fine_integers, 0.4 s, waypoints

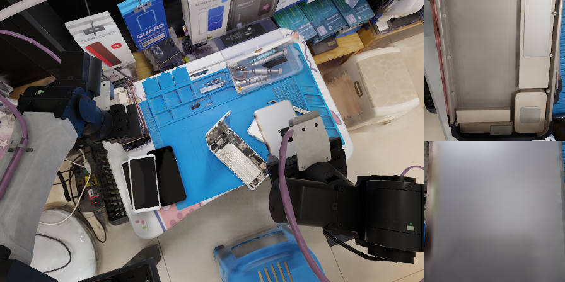R 171 -135 213, 56 1 -83, 5 -100 1, 76. L 339 192 100, 4 -3 -100, -9 -100 3, 89. Camera 156 23 745, 15 -5 -99, -30 -95 0
17143,-13523,21256,30044,756,9121,7552,33932,19160,9975,31083,-1348,601,8932

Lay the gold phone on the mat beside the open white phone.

17143,-13531,21254,30041,756,9122,6088,20909,18429,9353,29906,-2516,7695,8960
